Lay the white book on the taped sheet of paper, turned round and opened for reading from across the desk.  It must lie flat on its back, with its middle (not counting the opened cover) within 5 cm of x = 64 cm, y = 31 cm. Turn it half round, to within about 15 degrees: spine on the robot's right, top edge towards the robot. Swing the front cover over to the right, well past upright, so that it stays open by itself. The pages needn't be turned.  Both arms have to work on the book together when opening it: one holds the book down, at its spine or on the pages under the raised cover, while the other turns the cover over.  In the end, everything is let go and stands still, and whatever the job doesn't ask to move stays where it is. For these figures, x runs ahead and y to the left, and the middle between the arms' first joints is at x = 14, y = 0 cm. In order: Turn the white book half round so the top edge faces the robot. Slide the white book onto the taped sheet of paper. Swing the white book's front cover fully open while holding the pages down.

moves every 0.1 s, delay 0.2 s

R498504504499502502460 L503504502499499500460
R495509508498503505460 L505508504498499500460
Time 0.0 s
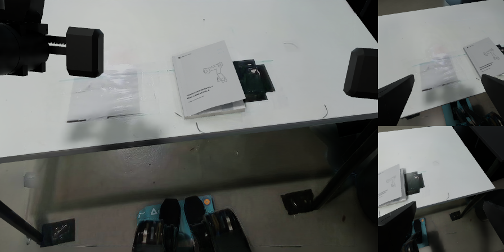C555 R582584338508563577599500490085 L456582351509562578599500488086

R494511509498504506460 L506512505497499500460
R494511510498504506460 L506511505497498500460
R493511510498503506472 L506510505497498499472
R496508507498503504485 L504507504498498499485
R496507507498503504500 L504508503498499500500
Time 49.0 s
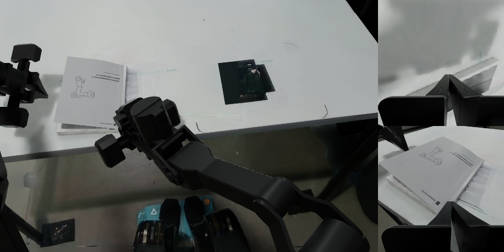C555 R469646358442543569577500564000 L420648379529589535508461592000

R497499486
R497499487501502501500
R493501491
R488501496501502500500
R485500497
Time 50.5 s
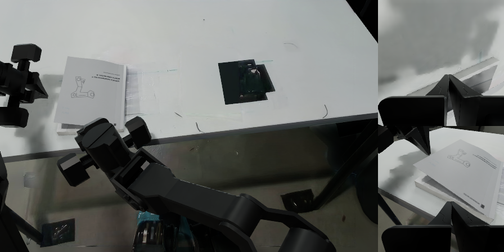C555 R452647350446540574580496560000 L420648379530589535508461592000

R488500501501500500500
R491500500
R492501500
R492501501501501499500
R491501500
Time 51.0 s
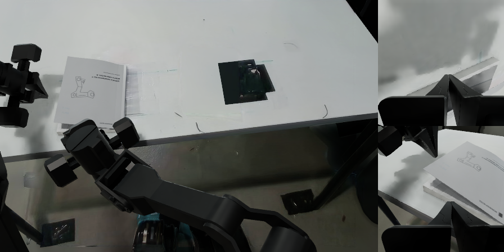C555 R447647350446539575580496560000 L420648379530589535508461592000

R492501501
R493500500
R494501500
R494502500501500500500
R494501501
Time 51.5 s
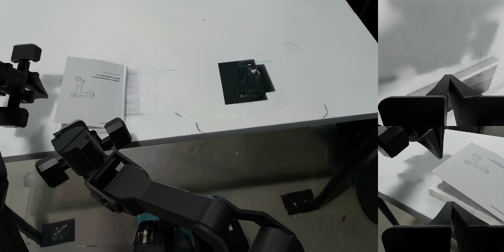C555 R443648350447539575580495559000 L420648379530589535508461592000

R495500501
R496500501
R496499501
R496500500
R496501500
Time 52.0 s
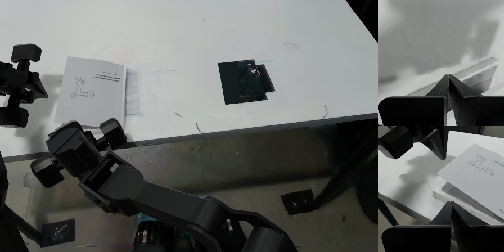C555 R441648350447539575580494559000 L420648379530589535508461592000

R496501500
R496501500
R496501500501500499500
R496500501
R496501500
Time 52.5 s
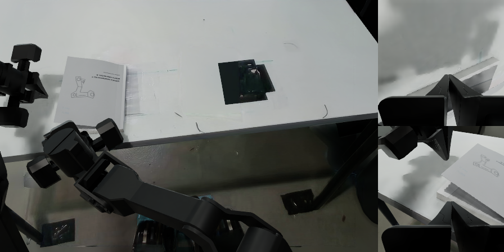C555 R439648350447538576580494559000 L420648379530589535508461592000

R497499501
R497500499
hold
hold
hold
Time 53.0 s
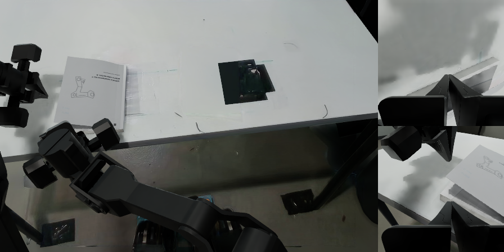C555 R437648350447538576580493559000 L420648379530589535508461592000

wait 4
R499502506 L501501500
R496503512500501500500 L502501499499500499500
R496503515500502500500 L502500499
R497502508
R495500506 L501500500500499500500
R492500509 L503500500
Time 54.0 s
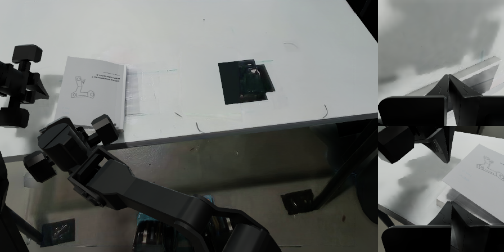C555 R436650354449539577581493558000 L420648378530589534508462592000

R490498511500501500500 L502500500500498499500
R494500507
R500494503
R504489500
R505485500
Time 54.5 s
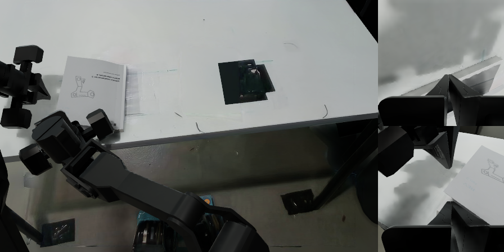C555 R433649358449539577582493557000 L421649378530589535506462592000

R505485501
R504487500500501501500 L502500500
R506487501 L504500500
R507486501 L505500501
R507486501 L505501501
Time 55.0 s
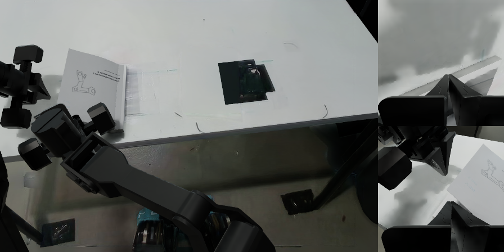C555 R435643358450538578582493557000 L422648378530589535506462592000

R507486502500501500500 L504500500499501499500
R509487502 L508500500
R510487502501501500500 L512499501
R510488502 L516500502499500499500
R509489501500501500500 L515500502
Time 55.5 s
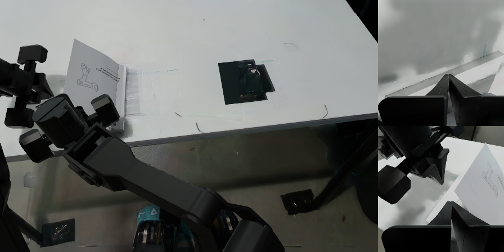C555 R440636359451538578583493555000 L426648378532589534506463593000

R508490501 L512501501499500499500
R509490501500501501500 L511502501
R511490502500502500500 L509504500499500499500
R512492502 L510506500
R509493502 L506503500
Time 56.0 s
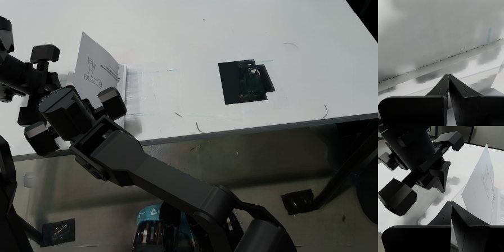C555 R444631359452538579584492554000 L432649379533589532506464593000

R509494502500501501500 L503506501
R511493502 L500510500
R512493502500502500500 L501511500
R512494501 L500507500
R514495502500502500500 L500504500
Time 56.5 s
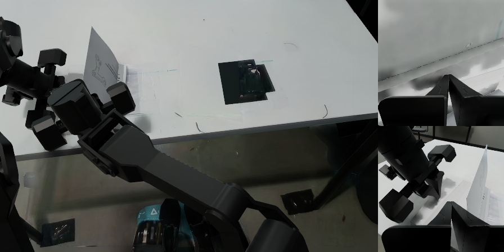C555 R450628360454538580585493552000 L434652379533588533506463593000

R515496502 L500504500
R515495502500502501500 L500504500
R514494501501502500500 L500504499
R511496501 L500504500
R512498502500502500500 L500503500
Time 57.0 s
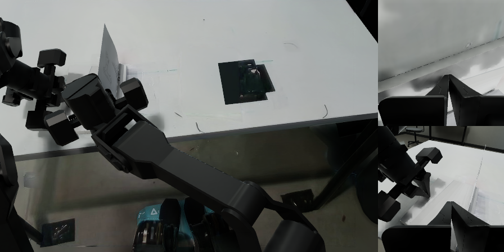C555 R456625361457538582587493549000 L434652379533588533506463593000

R513501501 L500503500
R514500501500502501500 L500504500
R515500502 L500504500
R515500501500502500500 L500503499
R516501501 L500505500
